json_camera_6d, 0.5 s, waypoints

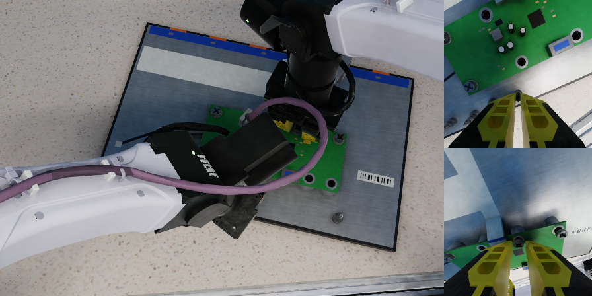R 106 -28 730, 1 46 89, 89 41 -22, 20. L 11 61 706, 18 11 98, 78 58 -21, 6. Camera 711, 2 -37 -93
{"right": {"position": [0.106, -0.028, 0.730], "rotation": [0.461, -0.789, 0.406, 0.887, 0.407, -0.218], "gripper": 0.020}, "left": {"position": [0.011, 0.061, 0.706], "rotation": [0.593, -0.805, -0.021, 0.785, 0.583, -0.210], "gripper": 0.006}}

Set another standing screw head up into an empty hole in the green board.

{"right": {"position": [0.107, -0.065, 0.669], "rotation": [0.323, -0.819, 0.475, 0.779, 0.515, 0.357], "gripper": 0.040}, "left": {"position": [-0.004, 0.000, 0.644], "rotation": [0.260, -0.966, -0.013, 0.732, 0.205, -0.650], "gripper": 0.000}}
